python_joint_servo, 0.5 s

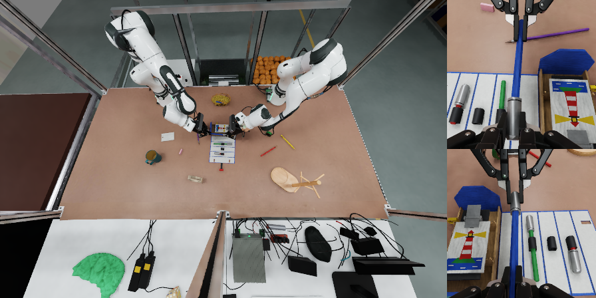R joints 50 12 -9 -133 89 151 -123, 408 -91 130, 5 68 -73, 100 -7 1, 10. L joints 20 41 -61 -131 14 173 50, 417 44 126, -2 -63 -78, -100 3 0, 17. Camera 859 38 1039, -33 -2 -94, 0 100 -2
right.servo_j([0.877, 0.208, -0.154, -2.324, 1.551, 2.630, -2.154])
right.gripper.move(0.010)
left.servo_j([0.351, 0.712, -1.063, -2.290, 0.238, 3.023, 0.877])
left.gripper.move(0.017)

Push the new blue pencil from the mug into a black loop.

right.servo_j([0.840, 0.255, -0.153, -2.297, 1.645, 2.534, -2.287])
right.gripper.move(0.000)
left.servo_j([0.311, 0.713, -1.043, -2.267, 0.235, 3.023, 0.863])
left.gripper.move(0.000)
